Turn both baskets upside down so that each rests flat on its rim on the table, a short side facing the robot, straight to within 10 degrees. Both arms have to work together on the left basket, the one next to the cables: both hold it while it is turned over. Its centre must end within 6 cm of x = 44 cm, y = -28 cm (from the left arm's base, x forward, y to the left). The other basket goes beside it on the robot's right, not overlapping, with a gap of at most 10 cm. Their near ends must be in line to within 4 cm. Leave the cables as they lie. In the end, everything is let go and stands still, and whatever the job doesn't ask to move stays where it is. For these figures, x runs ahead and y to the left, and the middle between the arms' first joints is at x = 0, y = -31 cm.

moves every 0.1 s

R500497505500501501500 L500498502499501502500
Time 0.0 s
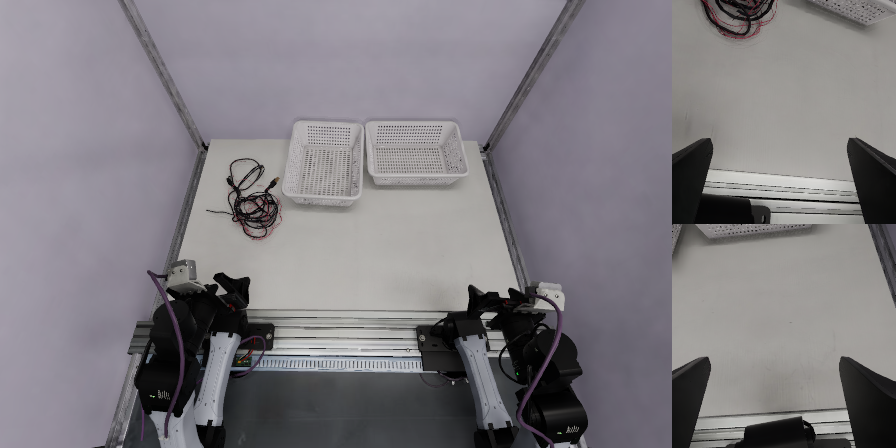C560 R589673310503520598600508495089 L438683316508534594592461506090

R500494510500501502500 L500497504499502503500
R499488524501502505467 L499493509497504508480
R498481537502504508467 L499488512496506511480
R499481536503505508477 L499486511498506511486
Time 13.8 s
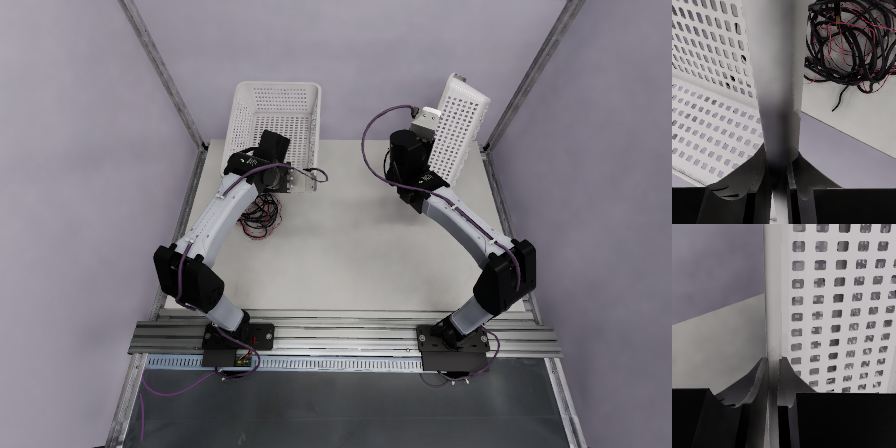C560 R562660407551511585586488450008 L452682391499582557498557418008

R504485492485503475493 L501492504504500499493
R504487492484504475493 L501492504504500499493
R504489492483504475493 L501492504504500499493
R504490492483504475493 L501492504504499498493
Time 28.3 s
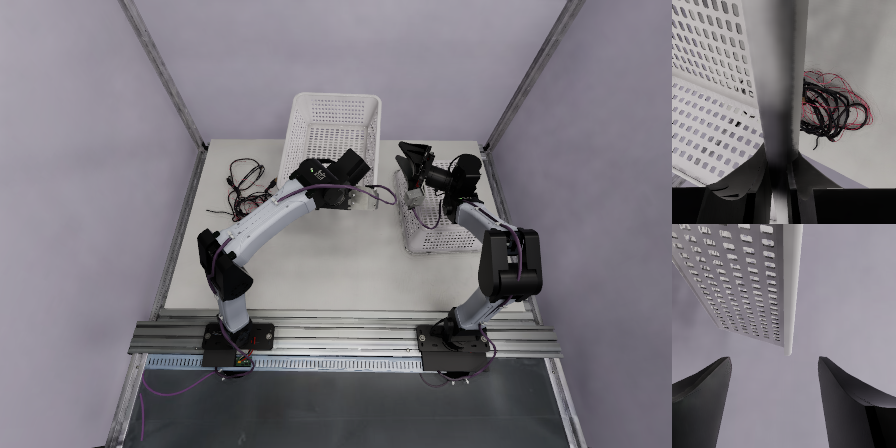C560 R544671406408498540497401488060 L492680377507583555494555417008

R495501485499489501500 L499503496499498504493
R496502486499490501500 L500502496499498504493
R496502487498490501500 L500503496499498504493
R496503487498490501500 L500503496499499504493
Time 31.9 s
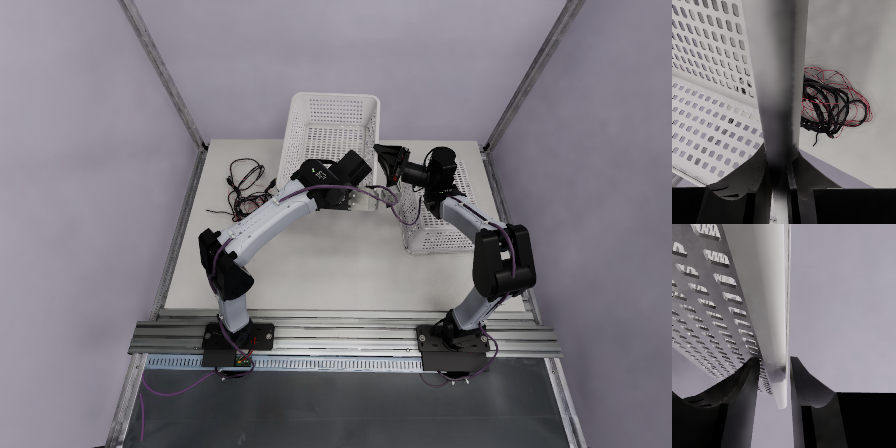C560 R527670406407502537494401490020 L492680377505583555494555417008

R491501491499493500478 L501503497
R491501490499492500483 L501503497
R491502489499492501494 L502502498
R491502489499492501493 L502502498
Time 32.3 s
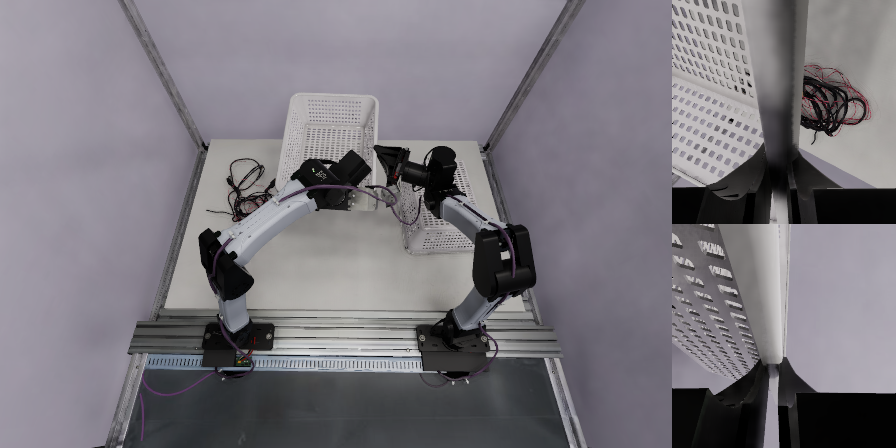C560 R527670407407502537493401489008 L491680376504583555495555417008

R491502489499492501493 L502502498
R491502489499492501493 L503502498
R491502489499492501493 L503502498
R491502489499492501493 L502502498
R492502490499493501493 L502502498
R492502490499493501493 L502502498
R493502490499493501493 L503502498
R493502491499494500493 L503502498499501502540
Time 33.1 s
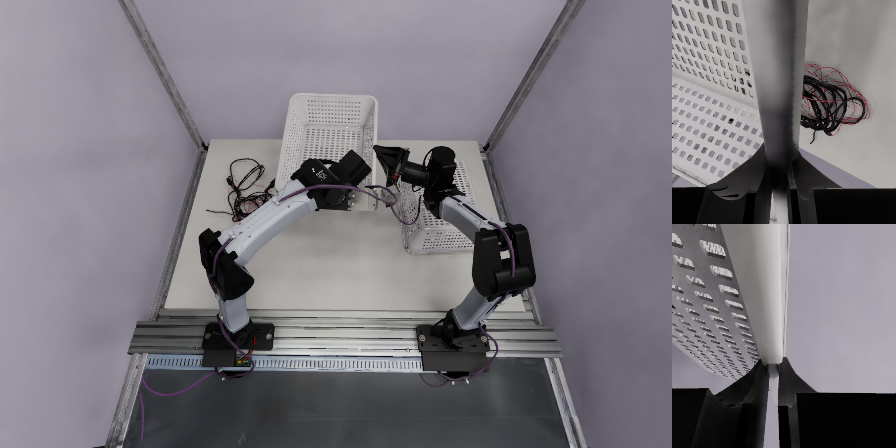C560 R527670407407502536494401489008 L491680376503583555495555417010

R493501490499494500493 L503502498499501502540
R494501490499494500493 L503503498498501502537
R497495492502495501493 L501507497497501502506
R498491493504496501493 L501509496496501503500
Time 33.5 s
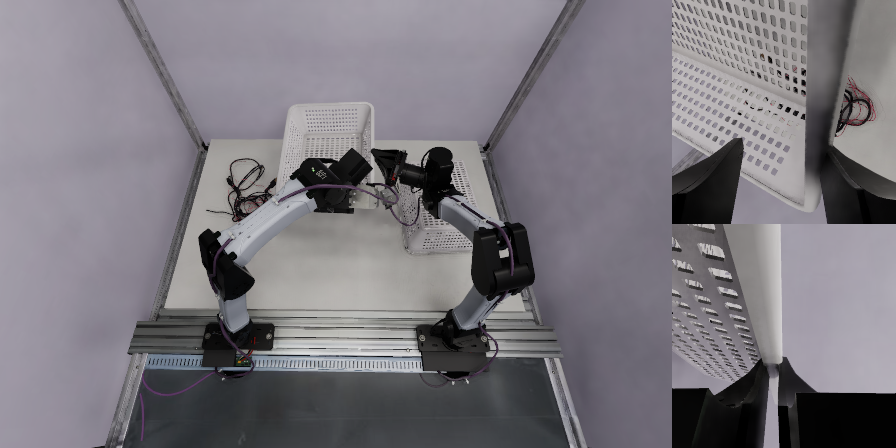C560 R525673406406504534493400493008 L492678377504582557496557418049

R498491493504496501493 L500510496496501503500
R498491493504496501493 L500510496496501503500
R498490493504496501493 L500510496496501503500
R498490493504496501493 L500507493496501503500
R498490493504496501493 L500504491497501503500
R498490493504496501493 L499492484500501503500
R498490493504496501493 L497481478503501503500
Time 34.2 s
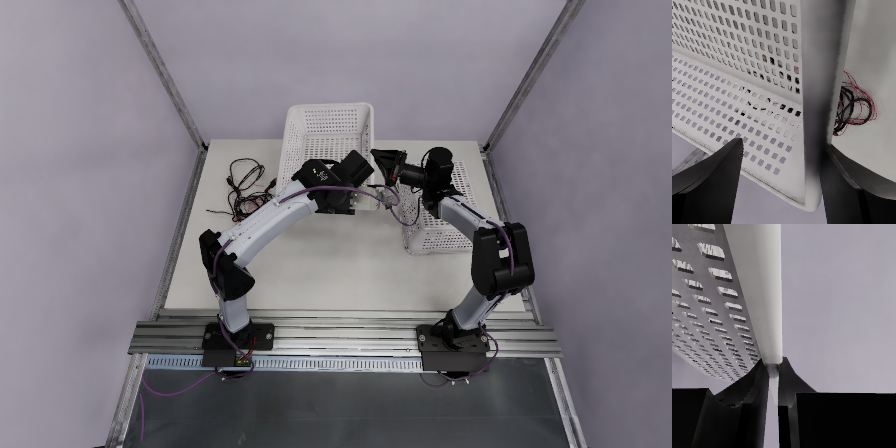C560 R525673406406504533493400494008 L493677376504581558494558419049

R499491494504497501493 L492469474507502501500
R500491495504498501493 L485461473510503499500
R501491497504499501493 L481466479509502499500
R501491498504500501493 L472470486510505498500
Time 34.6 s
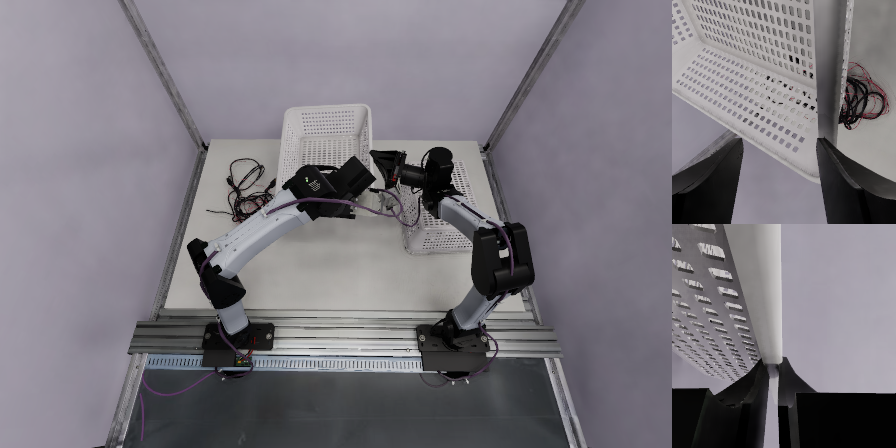C560 R524672404405504530494400494008 L493666370509574566493567426049

R502492499504500501493 L469481494510510499500
R504492500504501501493 L467491502510516500500
R505492500503501501493 L468488508512520497500
R509493502502500501493 L469485513513523494500
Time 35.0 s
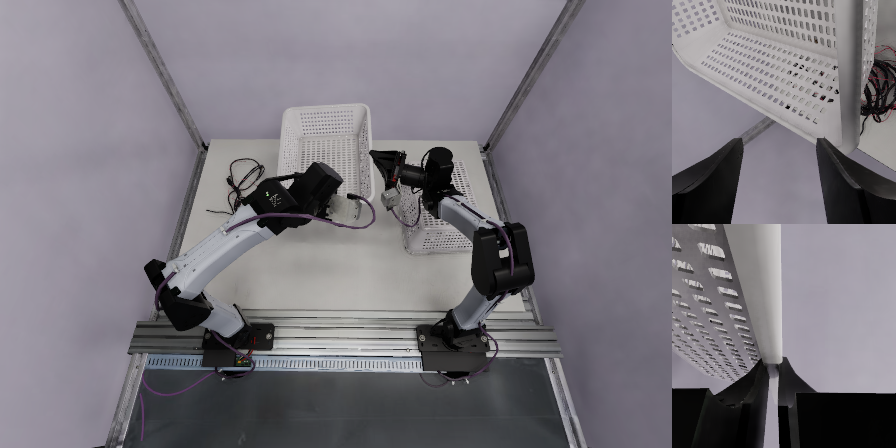C560 R524672404404503529494400493008 L480662369516567573486575435049

R513493503 L475486514514526493500
R517493505500500502493 L482487513514529493500
R521493507499500502493 L486489513514531494500
R522493508498500502493 L492492514514532494500
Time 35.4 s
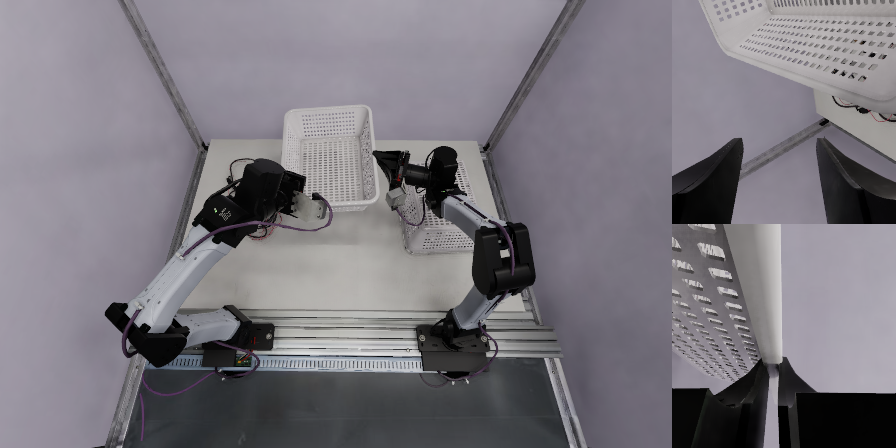C560 R527672404404503527496400495008 L466658374532554578480584449049

R521493508498499502493 L496495515514534493500
R519492507 L504502519513535491514
R518492507498499502493 L511507522513536489514
R519493507498499502493 L519513526513537487510
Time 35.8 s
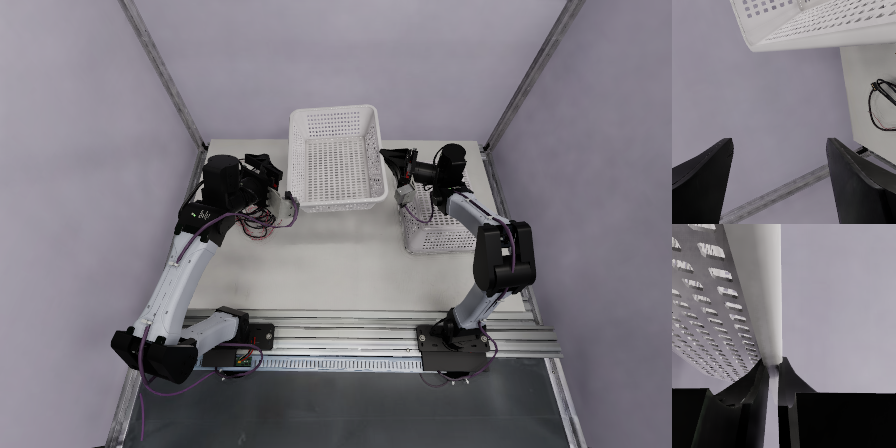C560 R532672405403502525497400498008 L458659382550543575477590464062

R519494508497499502493 L523516529513537485500
R519494507497499502493 L524518533512536484500
R518494507498499502493 L522517532513535483500
R514494505 L520514528513534483500
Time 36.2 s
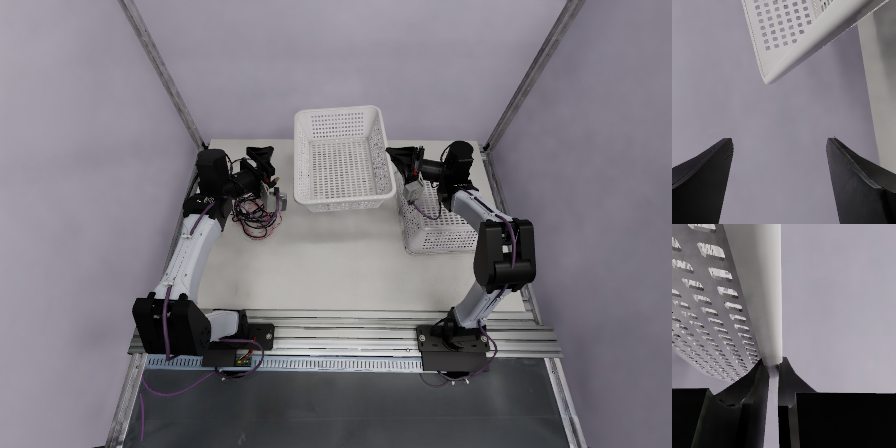C560 R536672406403501523499400501008 L459666395571528564482596477063

R511494505 L517510522513531484500
R509494505500501501493 L515506514512527487500
R507494505 L512505507509523489500
R507494506 L510506502506520490500
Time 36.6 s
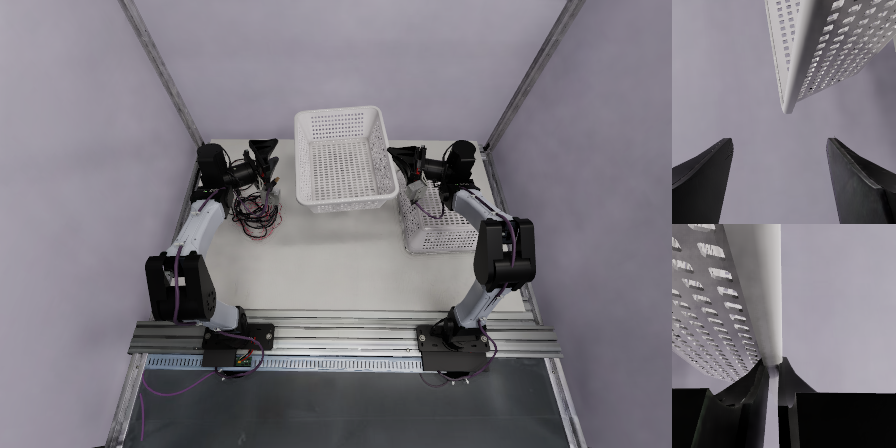C560 R537671406402501521500400502008 L461668404585513552489599493063

R507495506 L507508501503518491500
R508495506 L506511500500515492500
R508496507 L504511496498512494500
R508496507 L504509495498511495500
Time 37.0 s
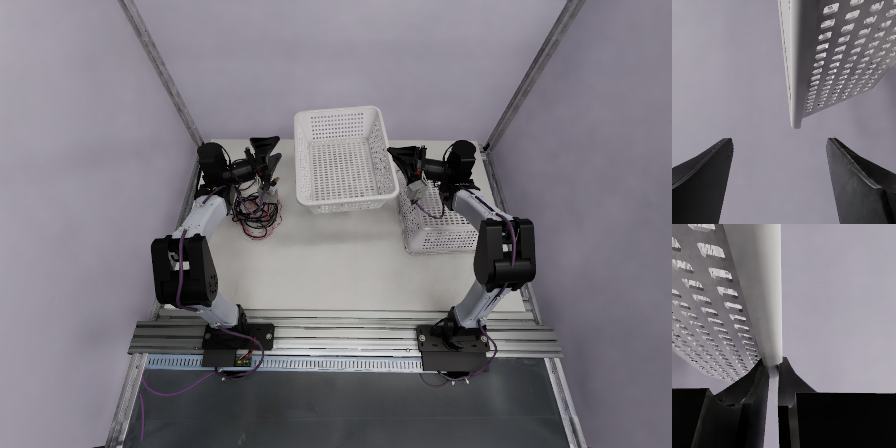C560 R537671406402501520500400502008 L462669407589506545494600499063

R508496507500503500493 L503510495497510495500
R507496507500503500493 L501514498496510495500
R507496507500503500493 L501515498495509496500
R508497507500503500493 L500515498495508496500
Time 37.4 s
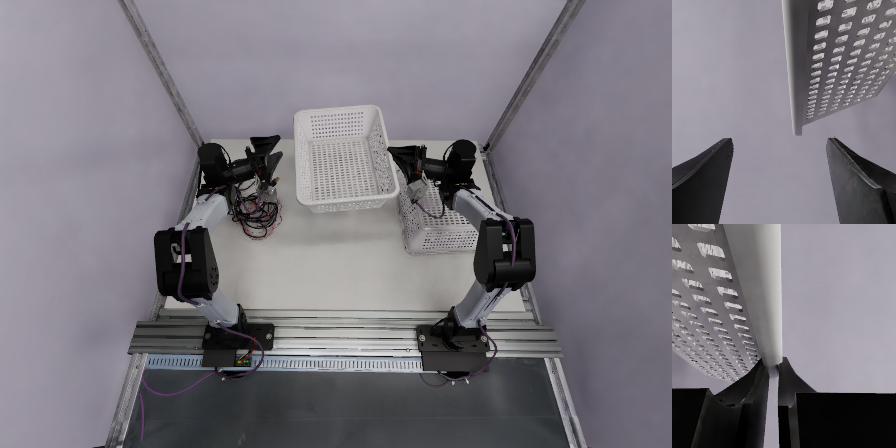C560 R537671406402501520500400501008 L463669409591502540497600503063

R507498506499503500493 L500512497495508496500
R507498506499503500493 L500511496495507497500
R508498507499504500493 L500512496494506497500
R508498507500504500493 L500511495493506498500
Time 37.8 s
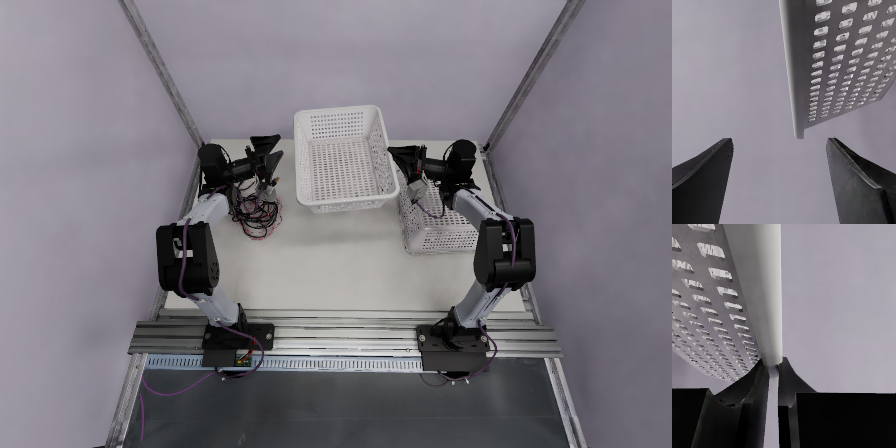C560 R537671406402500520500400501008 L463670409592500538498600504063

R508498507499504500493 L500511494493505498500
R508498507499504500493 L500513494493505499500
R508498507499504500493 L499513495493505499500
R507498507499504500493 L499513495493504499500
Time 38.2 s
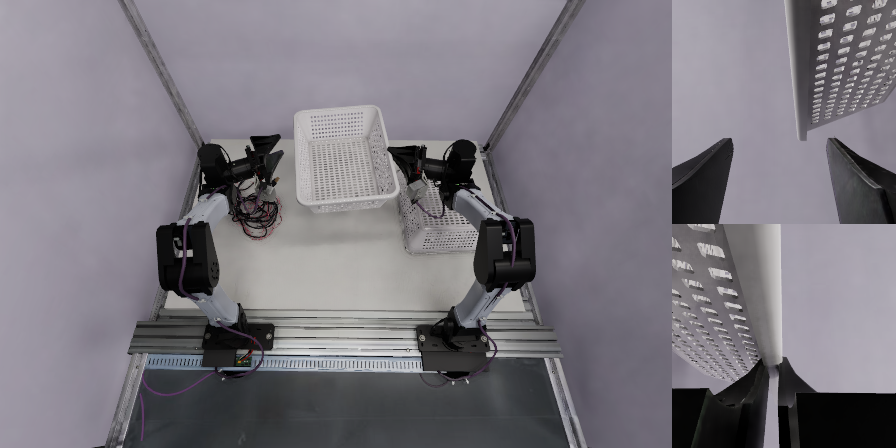C560 R537671406402500520500400501008 L463669409593499537499600505063

R507498507499504500493 L499513495493504499500
R507498506499503500493 L499513496493504499500
R506499506 L499513496493504499500
R506499505 L499513496493504499500
R505499505499503500493 L499513496492504499500
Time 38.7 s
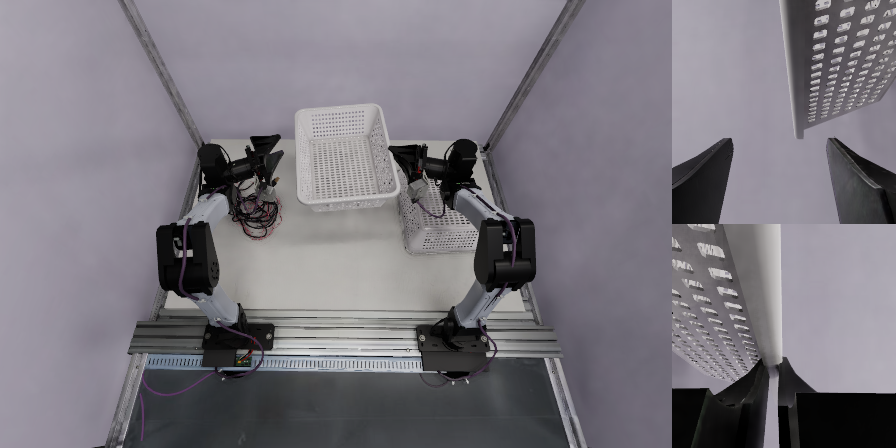C560 R537670406402500520500400501008 L463669409593499537499600505063

R505500505499503500493 L499513496492504499500
R505500505499503500493 L499513496493504499500
R505500505499503500493 L499512496493503499500
R505500505499503500493 L499512497493503499500
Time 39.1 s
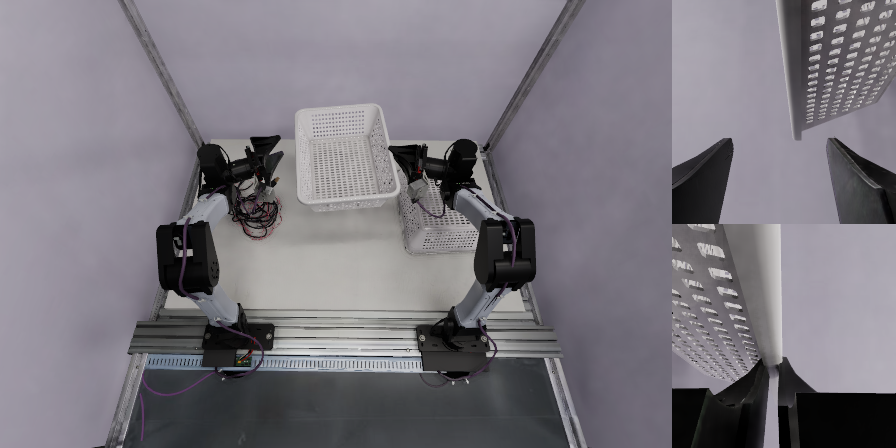C560 R537670406402500520500400501008 L463669409593499536499600504063

R505500505499503500493 L499511497493503499500
R505500505 L500511497493503499500
R503500504 L500511497493503499500
R502500503 L500511497493502499500
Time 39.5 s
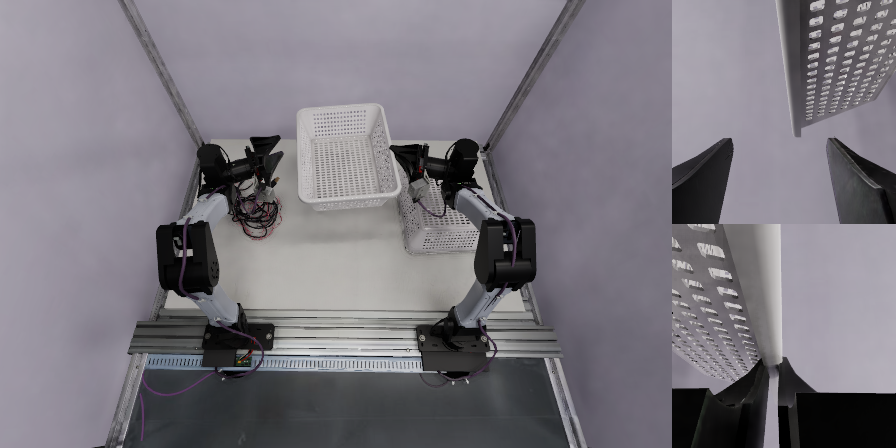C560 R538670407402500521500400501008 L463669409593499536499600504063

R501501503 L500511497493502499500
R501501502 L500511497493502499500
R501500502 L499511497493502499500
R501500502 L499511497493502499500
R501501502 L500511497493502499500
R501500502 L503511496494503499500
R501500502 L506511494494503499500
R501500502 L515511489494504498500
R501500502 L524511484494505498500
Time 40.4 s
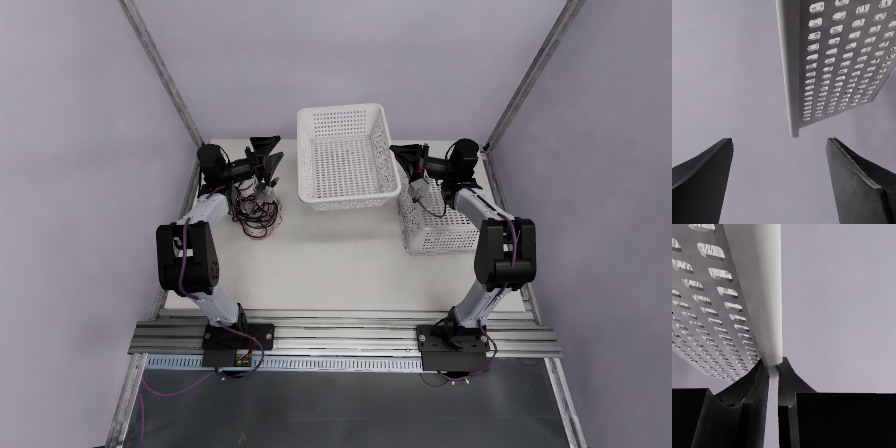C560 R538670407402500521500400501008 L463670408594499535500600502063

R501500502 L532511479494505498500
R501500502 L539507475496506498500
L535500476498505498500
L529495478500503498500
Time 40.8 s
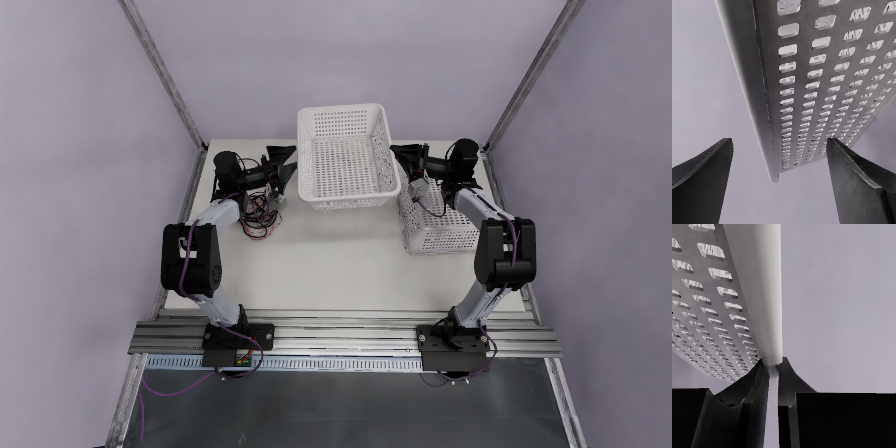C560 R539670407403501522500400502008 L475674403596500529501600497063

L518493484
L511495488
L505497491499500499460
L503498492499500499460
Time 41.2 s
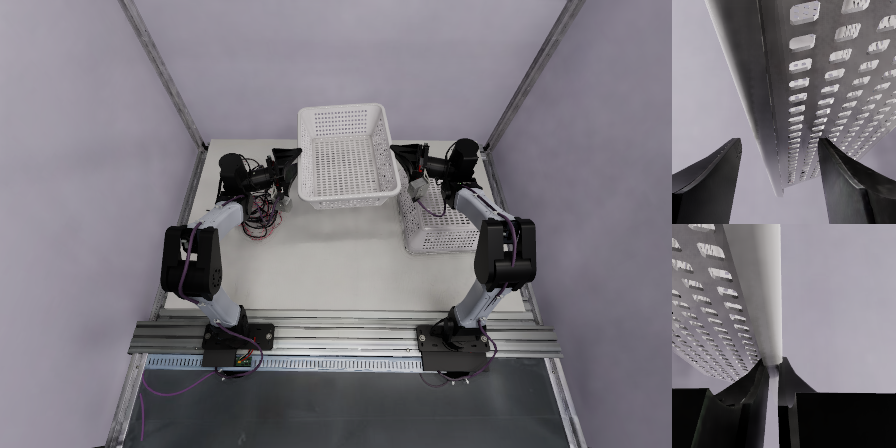C560 R539670408403501523500400501008 L478673402596499529502600498038

L503499491499501500460
L503498491500501500475
R498501499 L504498491499501500479
R498500498 L504499490499502500493
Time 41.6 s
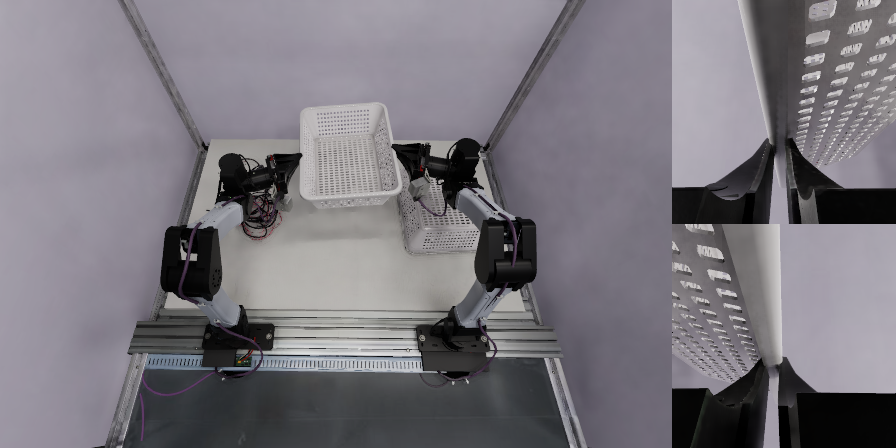C560 R540670408403501524500400502008 L477673402595498530502600498008

R498500498 L504499490499502500493
R498500498 L504499490499502500493
R498500498 L504499490
R498500498 L504499490
R498500499 L504499491
R498500499 L504499492
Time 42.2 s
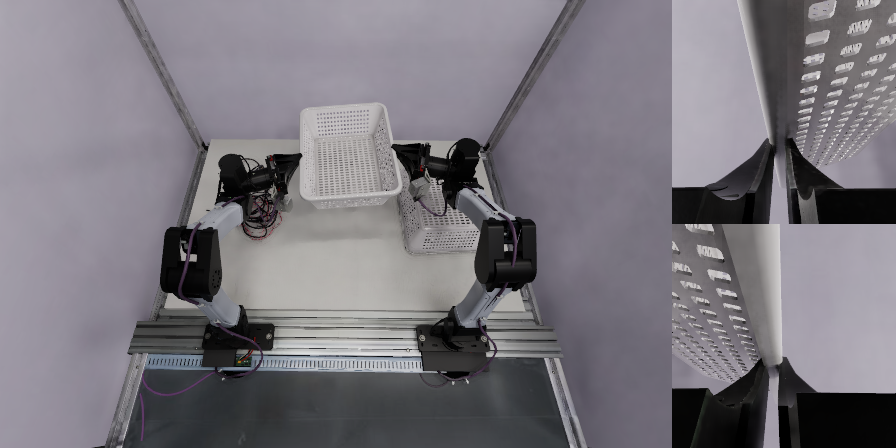C560 R540670408403501524500400502008 L477673402595498530502600498008

R498500499 L504499492
R498500499499498500493 L503498492498501499493
R496500498497495500493 L501497493494500498493
R495500498494492500493 L499496494490500497493
R494501497489490501493 L498495496483500495493
R494504494484488501493 L497497498477501494493
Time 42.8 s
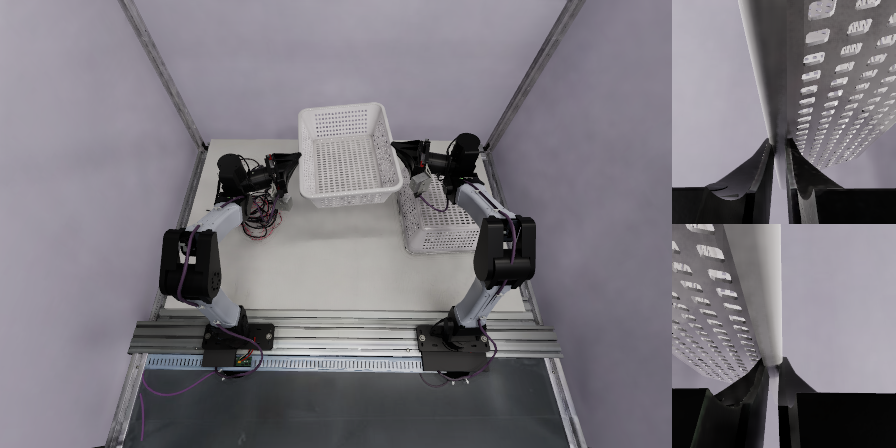C560 R539669409402501522500400505008 L477672402595498532504600494008

R494505492478489503493 L498499500472503493493
R495504490475491504493 L500498502469504492493
R495505488473493505493 L500498502468506492493
R495506488471494505493 L500500503466506492493
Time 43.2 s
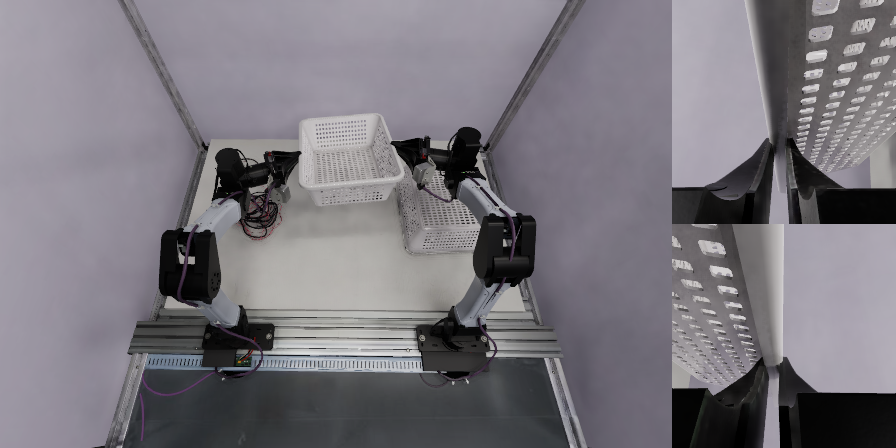C560 R539669410402502519503403525008 L477671402595498530510596474008

R494506488470494506493 L500503504465506492492
R494505489470494506493 L501506505464506492492
R494504489469495506493 L501508505464506492492
R494503490470495506493 L501508506464506492492
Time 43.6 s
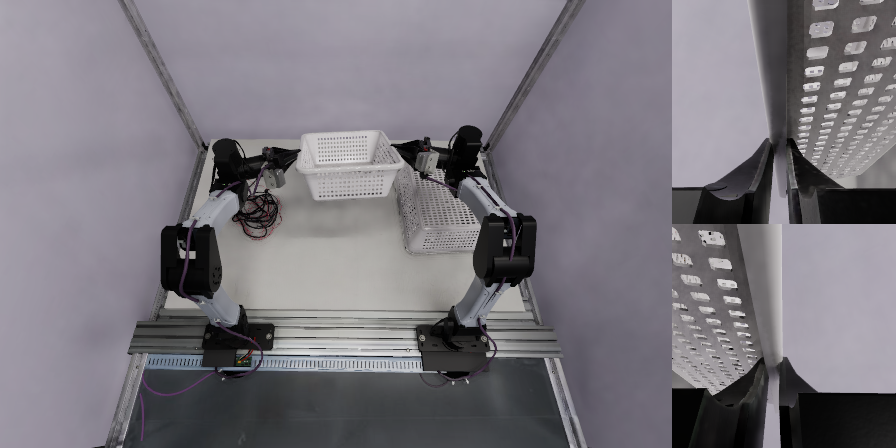C560 R539670410402502519509416553009 L476670404596499526516583447009

R494503491470495506493 L502507505464506493492
R494505492470495506493 L502506505464507493492
R494507492469496506492 L502506504463506494492
R494507492469496506492 L502507504463506494492
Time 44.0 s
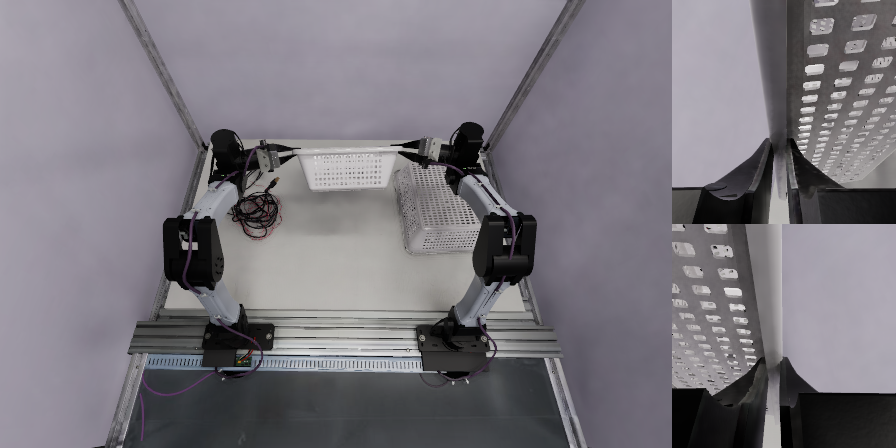C560 R539670410402501520514431571009 L476670407597499523518567428009

R494507492469496506492 L502507503463506494492
R495507493470497506492 L502507503464506494492
R495508494469497506492 L502507503463505495492
R495508494469497506492 L502507502464505495492
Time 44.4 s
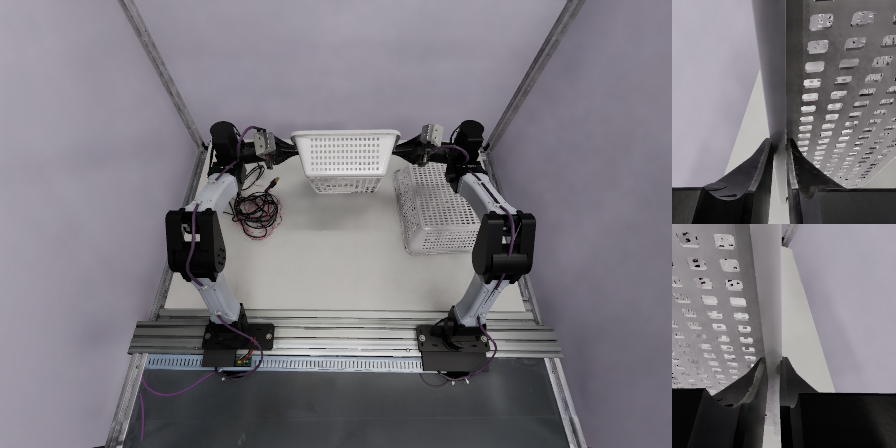C560 R539670409402501520518457589009 L475671409598499519518540410009

R495507496469497506492 L502506501464504495492
R495508496469497506492 L502506500464503495492
R495509497469496506492 L503507500463503495492
R496509497469496506492 L503506499463503495492
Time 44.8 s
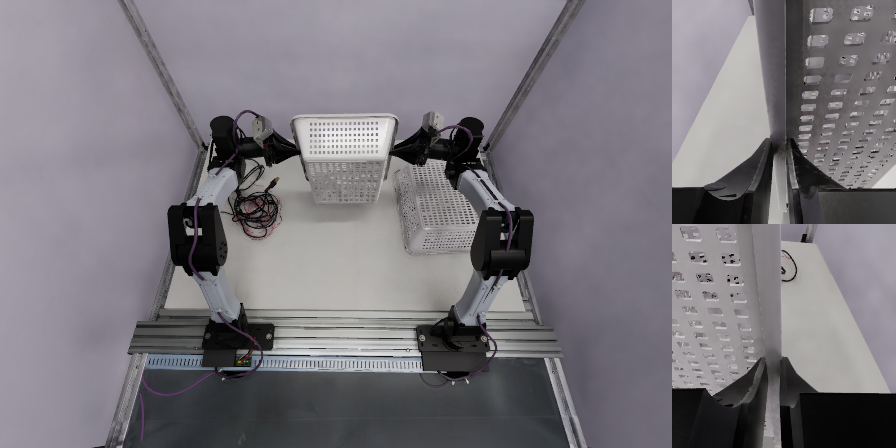C560 R539671410402501520519484597009 L475672411598500519519514403009

R496509498469497506492 L503506499464502495492
R495508497469497506492 L503507499463502495491
R495508497469497506492 L503507500464502495491
R495509498469497506492 L503506501464502494491
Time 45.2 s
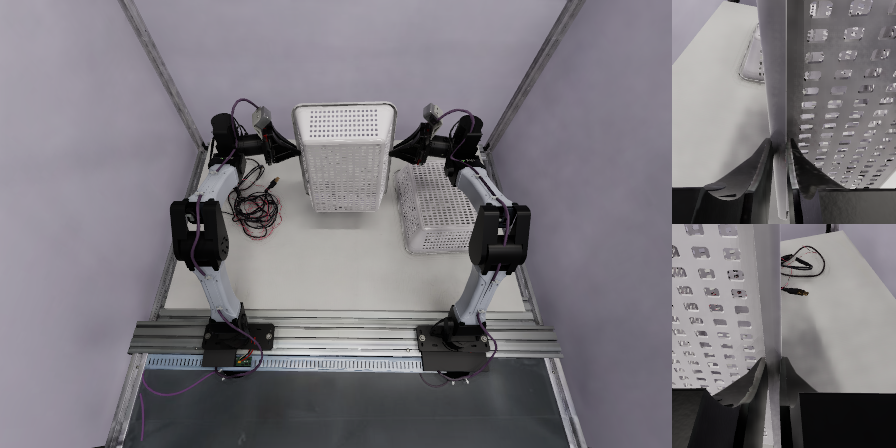C560 R539672410402500519519512597009 L475674412598500519519485403009

R495510499469498506492 L504507501464501494491
R495510499469498506492 L504507501464500494491
R495509499470499506492 L504505502466500494491
R495508500471499506492 L504503503467499494491
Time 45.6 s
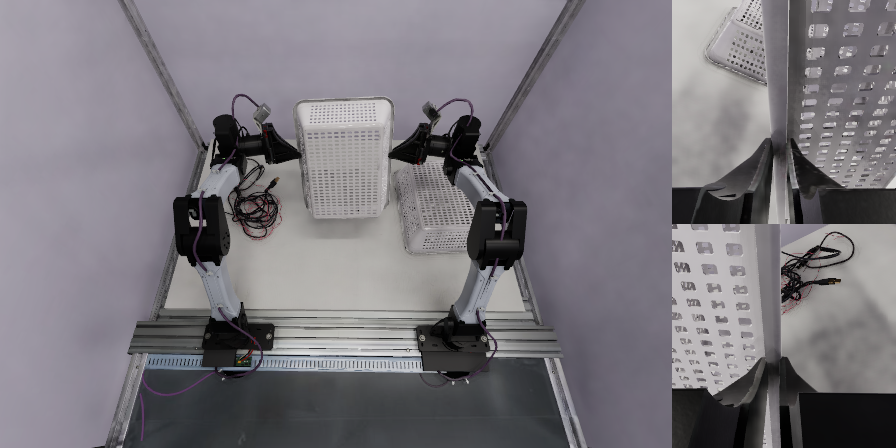C560 R539675411402500519517541590009 L475677412598500519517455412009

R495508500471499505492 L504503504467499494491
R494509501471499505492 L504503504467499494491
R494510501471499505493 L504504505467498494491
R495512501470500506493 L505505506467498494491
